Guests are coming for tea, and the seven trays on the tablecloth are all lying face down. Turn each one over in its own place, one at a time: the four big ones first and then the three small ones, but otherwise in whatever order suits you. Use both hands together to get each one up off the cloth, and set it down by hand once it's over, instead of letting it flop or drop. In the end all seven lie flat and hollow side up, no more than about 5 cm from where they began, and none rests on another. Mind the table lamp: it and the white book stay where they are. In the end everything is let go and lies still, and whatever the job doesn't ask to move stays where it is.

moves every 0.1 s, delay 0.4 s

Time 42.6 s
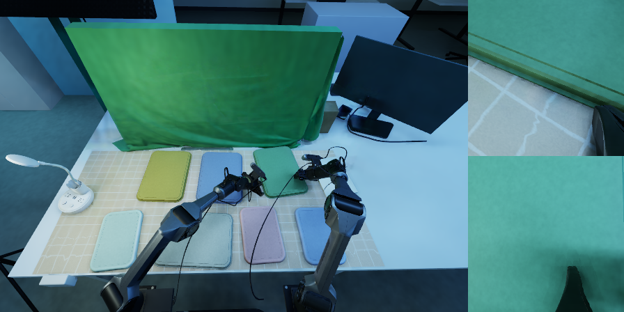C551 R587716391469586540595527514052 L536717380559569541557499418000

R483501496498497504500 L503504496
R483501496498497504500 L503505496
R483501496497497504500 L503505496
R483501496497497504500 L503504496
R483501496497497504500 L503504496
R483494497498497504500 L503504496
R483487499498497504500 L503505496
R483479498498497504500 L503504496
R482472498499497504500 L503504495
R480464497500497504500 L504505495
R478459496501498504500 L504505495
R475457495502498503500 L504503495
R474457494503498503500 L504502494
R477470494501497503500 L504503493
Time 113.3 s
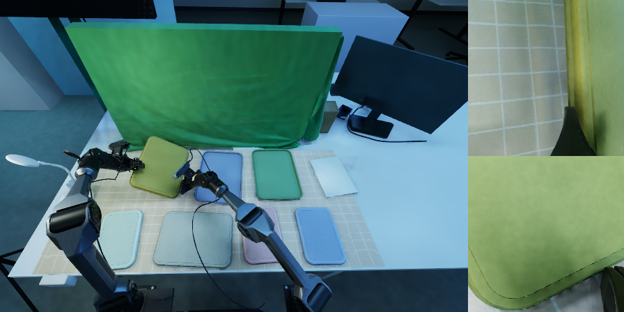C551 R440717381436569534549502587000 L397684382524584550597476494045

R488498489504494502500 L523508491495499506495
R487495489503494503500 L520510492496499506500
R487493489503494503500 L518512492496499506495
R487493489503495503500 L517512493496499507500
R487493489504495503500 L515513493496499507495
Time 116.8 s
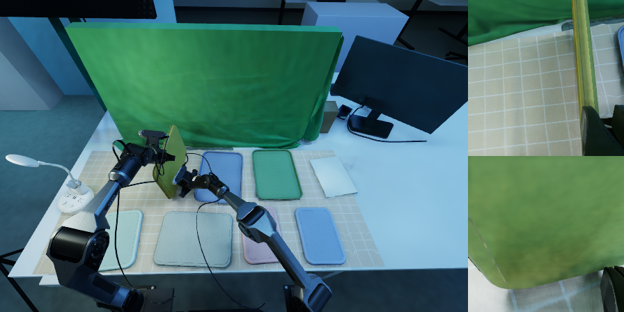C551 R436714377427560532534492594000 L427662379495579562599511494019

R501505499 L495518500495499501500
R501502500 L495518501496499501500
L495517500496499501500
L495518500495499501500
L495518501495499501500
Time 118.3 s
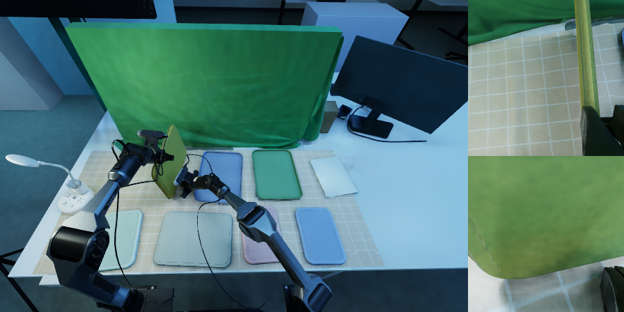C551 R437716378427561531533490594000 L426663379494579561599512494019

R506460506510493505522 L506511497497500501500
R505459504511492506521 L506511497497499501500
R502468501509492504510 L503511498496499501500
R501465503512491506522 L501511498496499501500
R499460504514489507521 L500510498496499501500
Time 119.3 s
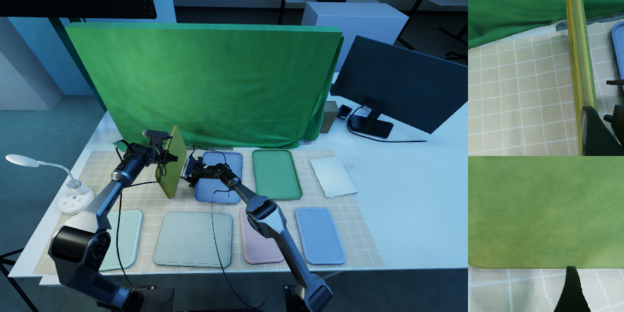C551 R443696386417545533519467592060 L431662378496579562599512490019

R492481498509493505500 L503505500496498502500
R493487497505494504500 L505501500497498501500
R493489496504495503500 L507497500498498501500
R494491496502497503500 L507487500498498500500
R496492496501498502500 L507477500
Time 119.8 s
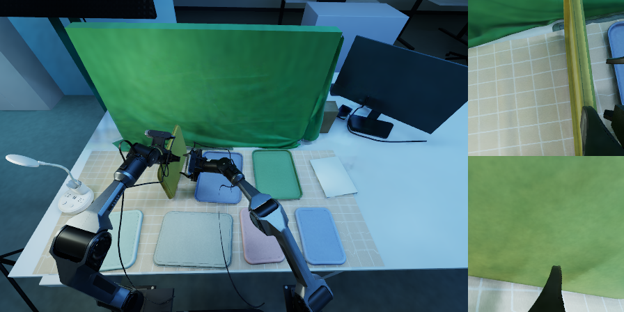C551 R443687388412535531512453587075 L434662378496579561599513490019

R496493496501498502500 L503473502500499492500
R496493496500498502500 L501469506503499485500
R496493496 L501468511506500479500
R496493496 L497470513507500478500
R496494496 L493472514507500478500
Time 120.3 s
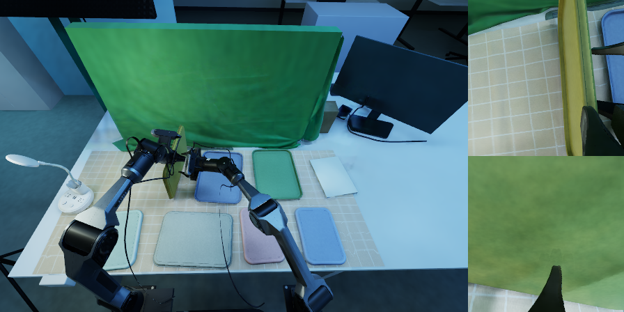C551 R442686388410533530511451586075 L438662375496585552599511491019

R497496496 L489472515508499477500
R498497497 L486472517509499477500
R499499499 L484473517509498478500
L484476516508498478500
L483479515507498479500
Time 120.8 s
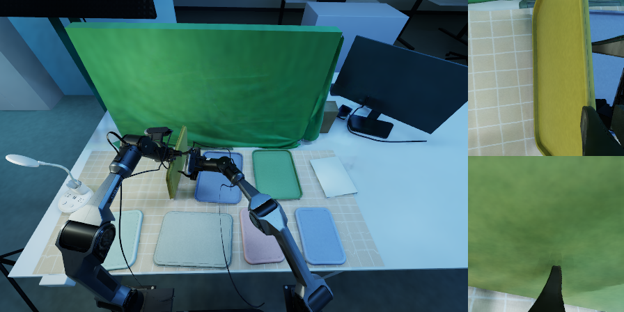C551 R441685388410531529511451586075 L439660376521585548598480492019

L484483514507498480500
L484485512507498483500
L486486511507497487500
L487487510507497491500
L488489510507497493500
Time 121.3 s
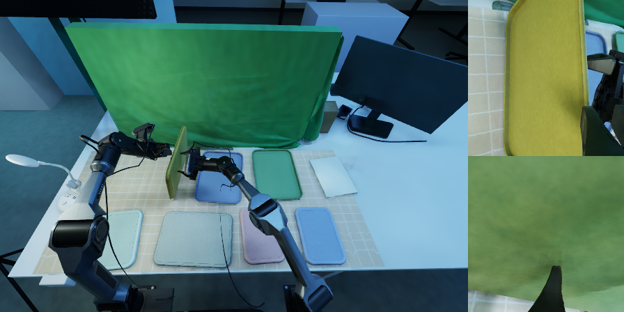C551 R441684388409531529511451586075 L435657379547574549586449494019

L488491510507497494500
L488492510507497495500
L488490509507497498500
L489487509507497500500
L489485509507496502500
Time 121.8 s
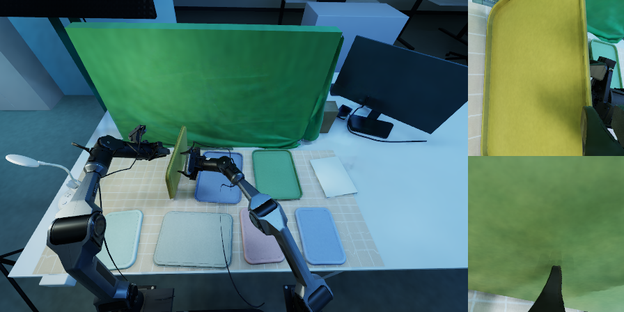C551 R441684388409531529511451586075 L434659380559565548576435495019

L488485509507496502500
L488485509507496502500
L488485508507496502500
L490485507507497502500
L493487506506497502500
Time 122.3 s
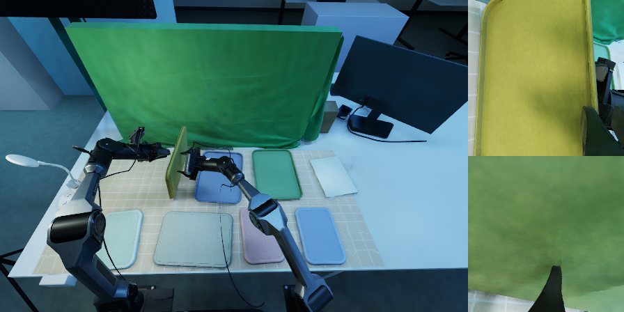C551 R441684388409531529511451586075 L433660380561562548573432495019

L496489504505498501500
L498493502
L499497501
hold
hold
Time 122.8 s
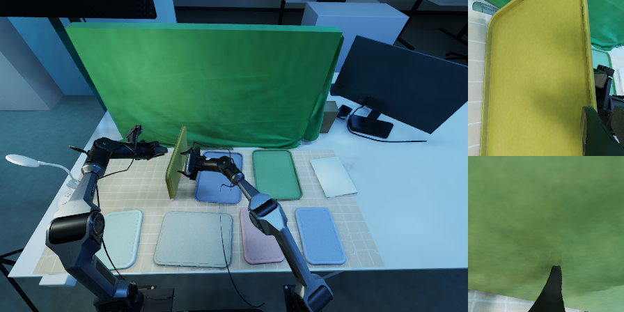C551 R441684388409531529511451586075 L431657382559561553574433494019

hold
L505505500500499501518
L509511499500499502518
L511517498500499502515
L514522497499500501508
L511517498
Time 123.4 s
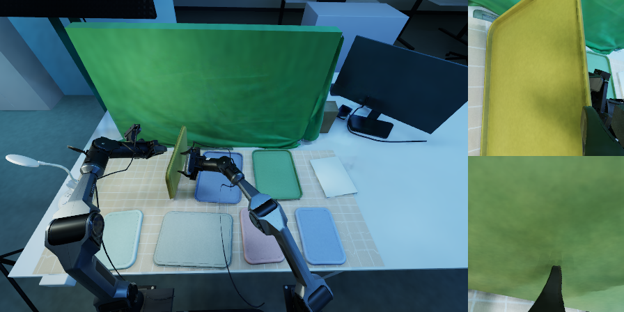C551 R441684388409531529511451586075 L430656382558560555575434493028

L512512498
L513508497
L513507497
L512507497499501500491
L512508496499501500491
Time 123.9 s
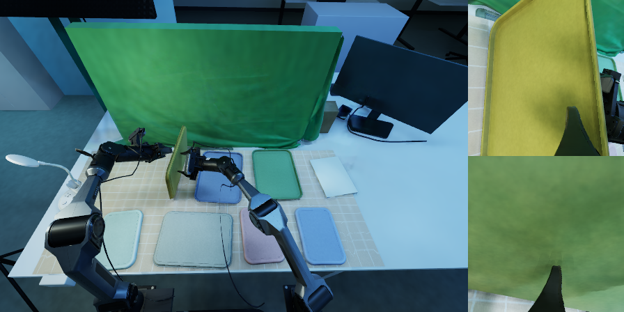C551 R441684388409531529511451586075 L433661383556561556576435494043

L512509496
L513509496
L512508497
L509507497
L507506497
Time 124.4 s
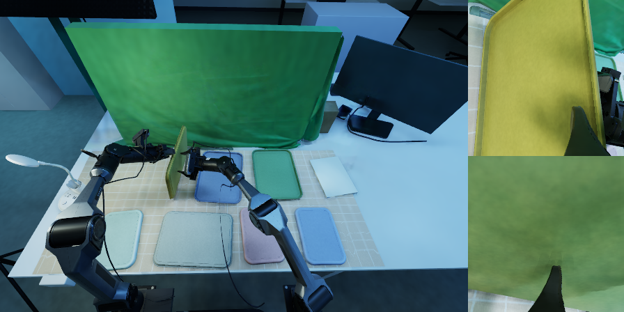C551 R441684388409531529511451586075 L437663382556560557576435493035

L505505497
L505505496
L505505497
L504505497498501499466
L503504497498501499466
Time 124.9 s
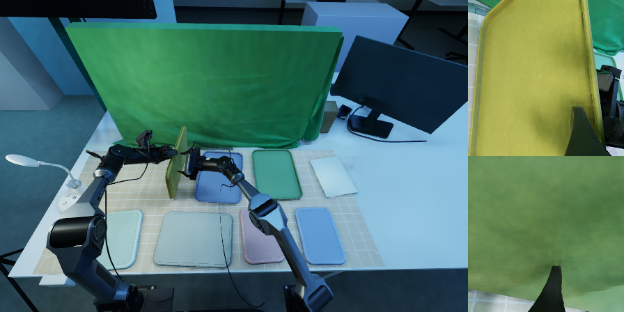C551 R441684388409531529511451586075 L439663382556560557576436493035

L502503498499500500482
L502501499499500500492
L502500499500500500492
L502500499500500500492
hold
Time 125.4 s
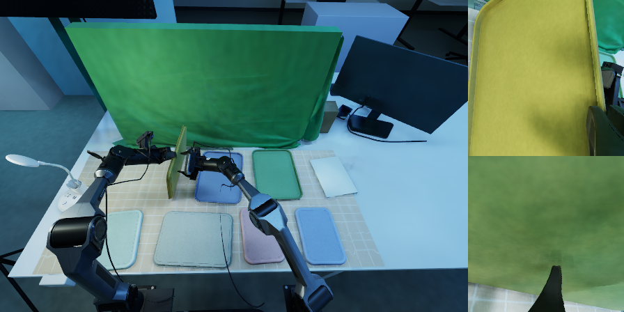C551 R441685388409531529511451586075 L439664382556561556576435494009

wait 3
R499499500 L501494499
R498500500 L501488499
R513499499498499498500 L501489499500501504492
R528500497495499496500 L501490500501500509492
R528500495495499496500 L500492500502500509492
R534500493494502492496 L497495501503499512492
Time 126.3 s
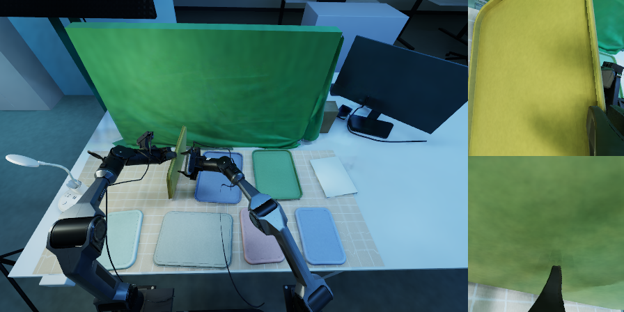C551 R441685388409531529511450586075 L440664382556561556576435495009

R536501488491504488500 L493496504504498517492
R533503479489508485488 L492499506505497520492
R529505474489512483490 L491501507506496522492
R527508470491515482484 L491503507506496522492
R526510468493517482488 L491504508507496522492
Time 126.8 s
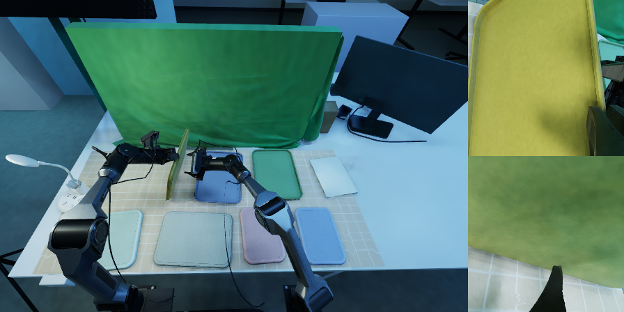C551 R451685385413541527507456589072 L443665380549570553584446493009

R526511467496517484480 L491505508507496521492
R528511468498517486485 L491506508507496519492
R525509473500514489493 L491504508506497516492
R525508474502512491482 L492506508506497514492
R525508472504511493482 L492509509505498514492
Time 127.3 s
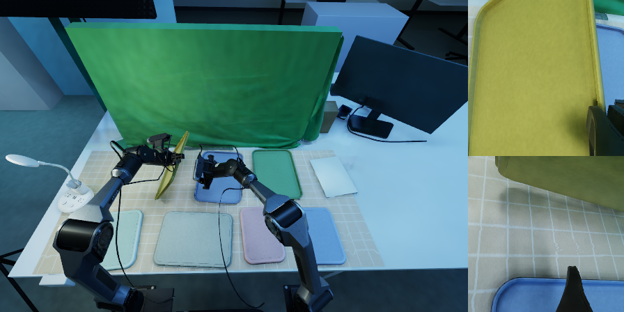C551 R463687371431565533512466593045 L443670379525580554596474494009

R526509470505511494491 L493512509505498514492
R519506478505508496500 L493509509504498511492
R518506478504505499486 L494509509505499511492
R519507475504504500486 L494511509505499512492
R522509470505503501494 L495514508505499514492
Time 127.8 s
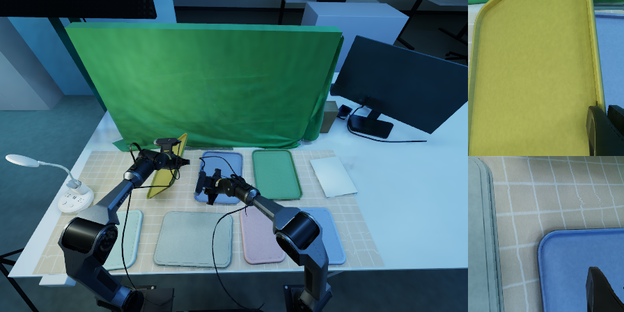C551 R474692358448574543521462590021 L443676379508582556600494495009

R516506477504503501500 L495510508504499511492
R514506476502501503495 L495514508504499510492
R516507473501500505500 L495519509504500509492
R519510467500499506500 L495526508504500509492
R514508474500499505500 L496520508503500507492
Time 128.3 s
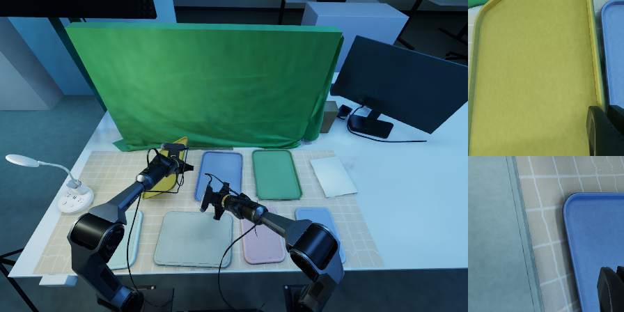C551 R483696347454574549525457587004 L443683379494582557599509497009

R513508474498499506500 L496521508503500505492
R515510471496499507500 L496525508503500503492
R518512466493498508500 L496534507502500503492
R513509474494498507500 L496530505
R512509474491499507500 L496533504
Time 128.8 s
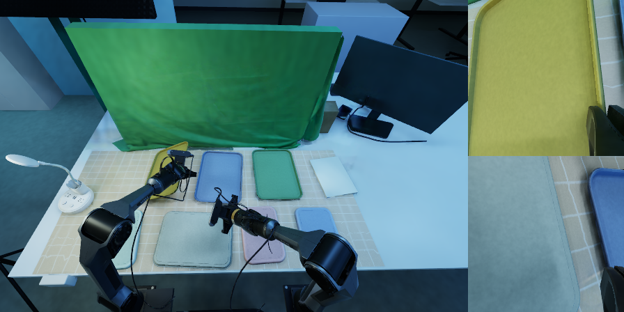C551 R490700336451573548527460588000 L443692379486580558598520497009

R513510474490499507500 L495533503
R513511474489499506500 L494533503
R511510476490499505500 L494530502500497500493
R509508479491499505500 L493526502
R506506484493500504500 L493520502
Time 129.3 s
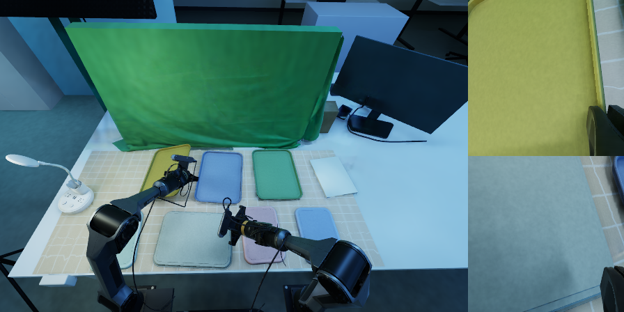C551 R497704326446573542529469591000 L443702380485578560597523495009

R505506486494500503500 L493517502
R505506487495500502500 L493515502
R505506487494500502500 L493514502
R505506487494500502500 L493514502
R505505487494499502500 L493514502
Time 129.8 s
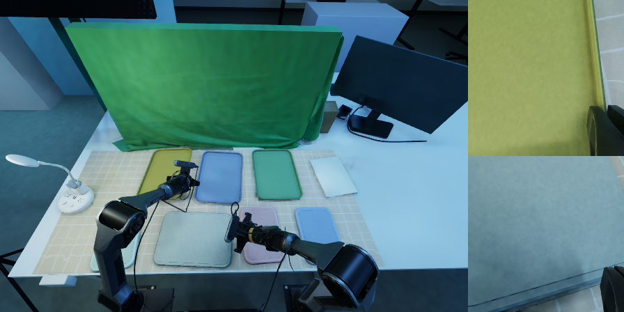C551 R500707320442574535530479593000 L444710380484578561597524495008

R505505488495499502500 L492514501
R503504490496499502500 L492511501
R502503492497500501500 L493509501
R501502493 L493508501
R501502493 L493507501
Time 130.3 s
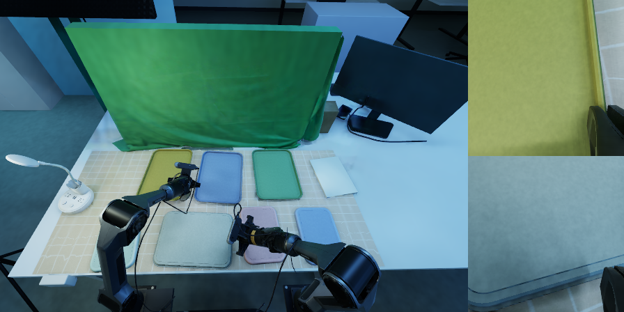C551 R502709317442575531530484594000 L444713380484578561597524495008

R501502494 L493507501
R501502494 L495507501
R501502495 L496505501
R500501496 L496504500
R499500497 L496502500
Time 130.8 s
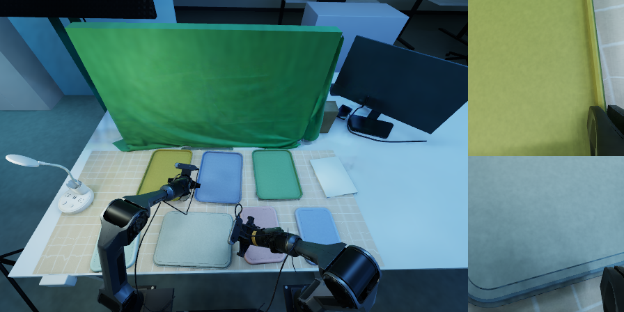C551 R503709316442575531531486594000 L444714380484578561597524495008

L497501500
hold
hold
hold
hold
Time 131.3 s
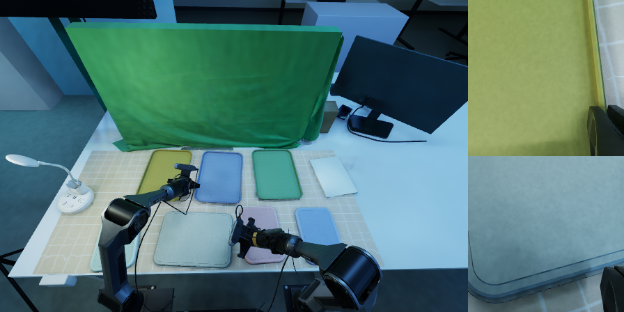C551 R503709315441575530531487594000 L443715381484578560597523496008

L500499500500500501519
L500499500500500501519
L500499500500501501512
L501498500
L501498500
L501498501
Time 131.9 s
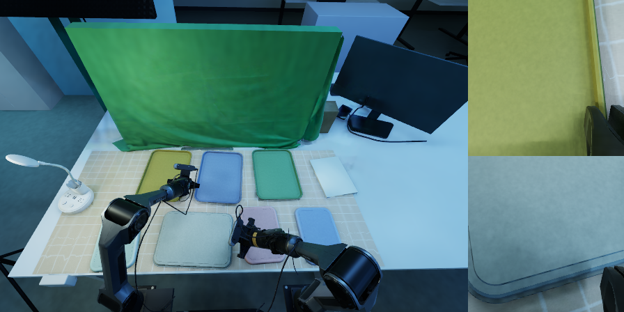C551 R503709315441575530531487594000 L442716381484578560598522497025

L504484503503501501500
L508469506506501500500
L510458507509500499500
L513452508511500498500
L507462492503502498506
L499473476495504498506
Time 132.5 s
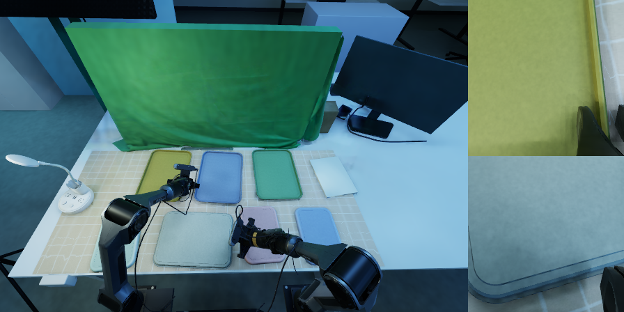C551 R503709315441575530531487594000 L442714381484578561597523497025

L496484476493504500500
L493494470490504499507
L490498465487504498507
L491499469489504498500
L490500467489505496507
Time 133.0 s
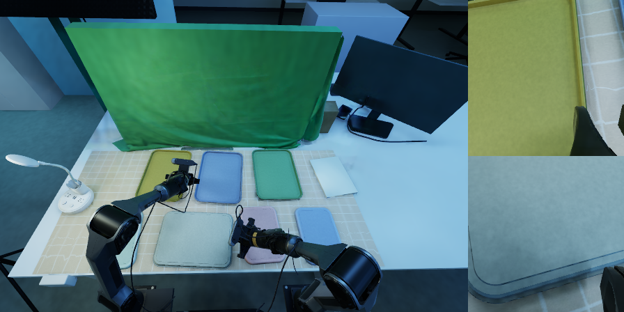C551 R503709315441575530531487594000 L445701377488577563598520494031

L489500463488506494507
L493499469490506495500
L493500467491505493507
L492502464491505491507
L493502468492505492500
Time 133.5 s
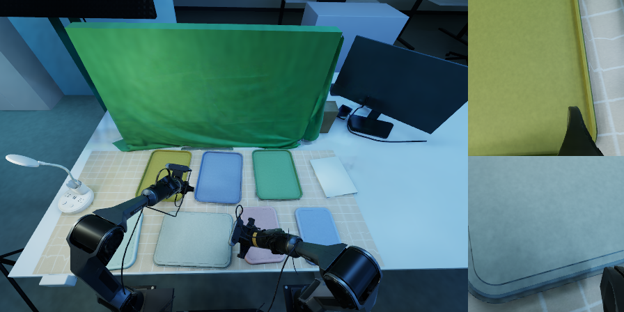C551 R503709315441575530531487594000 L440701363495587549598513486044

L493502467493504490500
L493503464493503488500
L494503466494503489500
L494504465496502488500
L493505464497500486500
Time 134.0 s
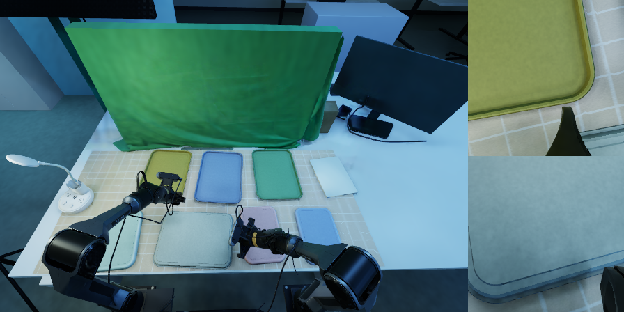C551 R503709315441575530531487594000 L437702349508592538598500480050

L494504467498500487500
L496504472500498488500
L497503476501497490500
L497503479501497492500
L497502483501497493500
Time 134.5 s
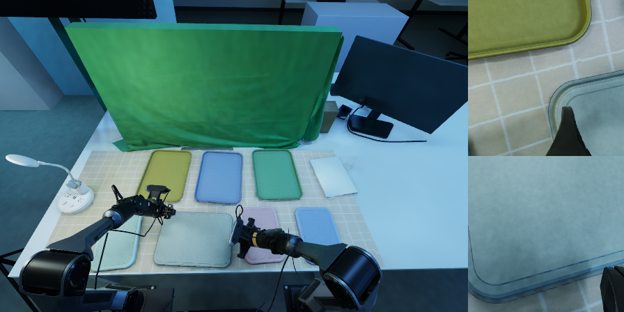C551 R503709315441575530531487594000 L433704334525592531596480481050

L498501486502498494500
L499500491502499496500
L501500492501499497500
L501501493500499497500
L500501492500499497500
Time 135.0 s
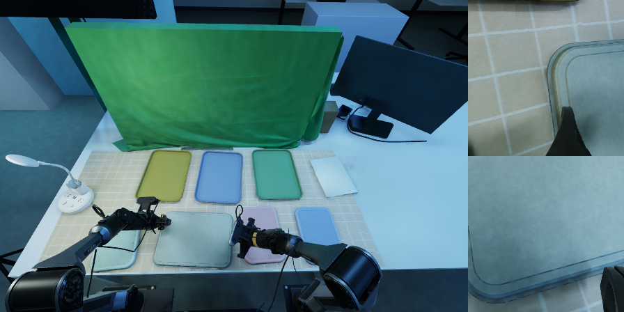C551 R503709315441575530531487594000 L431706326533588534594470486050

L500501491501498497500
L500501491501498496500
L501501493501499497500
L502500497
L502499498
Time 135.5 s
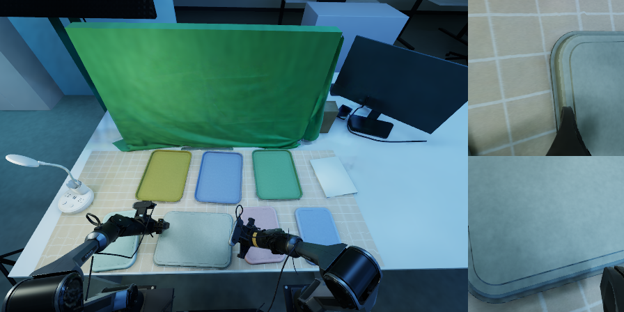C551 R503709315441575530531487594000 L430707323535587536594467489050

L502498499
L502498499
L502499499
L502499499
L502499499
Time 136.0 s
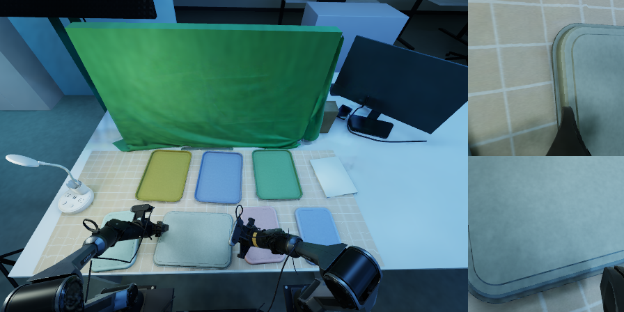C551 R503709315441575530531487594000 L429708321536586537593465490050

hold
hold
hold
hold
R503512499497499497500 L498515494492500502500
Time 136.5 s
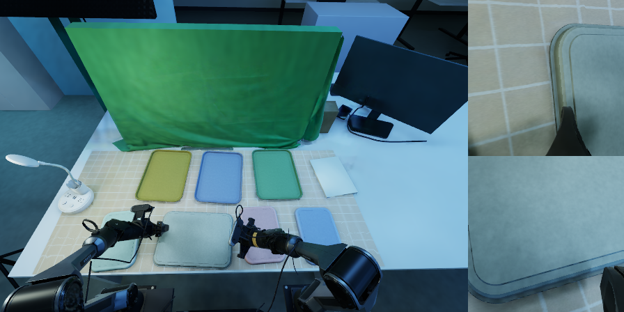C551 R503709315441575530531487594000 L430707321536585537593465489050

R506522498494499495500 L497527490486500503500
R506522497494499495500 L496527490487500503500
R506521497494500495500 L495521494491500503500
R506521497495501494500 L495516498494500504500
R504516499496501496500 L496510500497500503500
R503510501498501497500 L496504503
R502505503 L500503503
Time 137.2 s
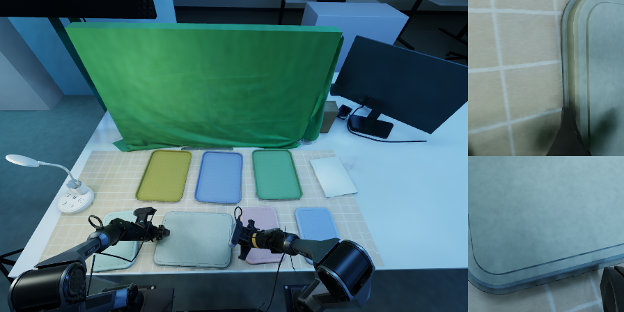C551 R505715313445580525529491595000 L430714317537590525593464494050

R500503503 L503503502
R500503504 L507503501
R500503504 L509503501
R499503504 L509503500
R499503504 L511502498
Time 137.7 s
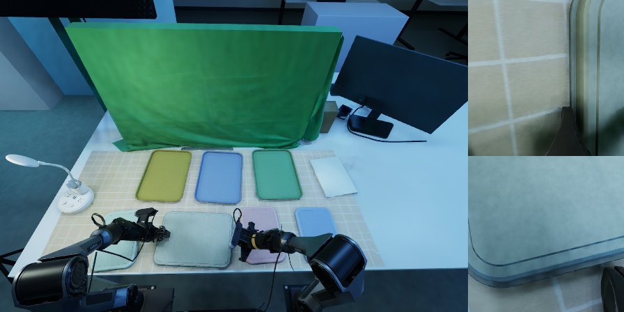C551 R505718312447582522528493596000 L430715317535591523593465495050

R498503504 L513502496
R498503504 L515501494497502499500
R497503503 L517500493496502498500
R497503503 L516500491496503497500
R497503503 L516500491495503497500
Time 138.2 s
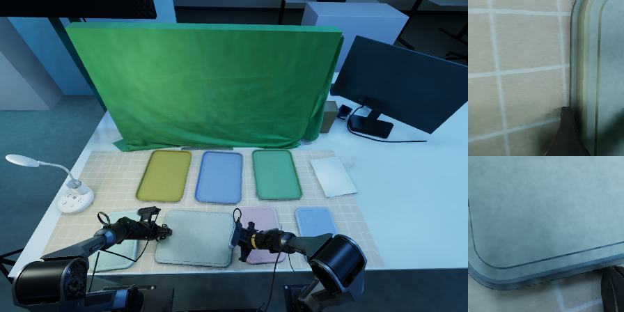C551 R505718313447582522529493596000 L432716319531591527595469496051

R497503503 L516500490495504496500
R497503503 L515500490495504496500
R496503502 L515500490495504496500
R496503502 L515499490495504496500
R496503503 L515500490495504496500
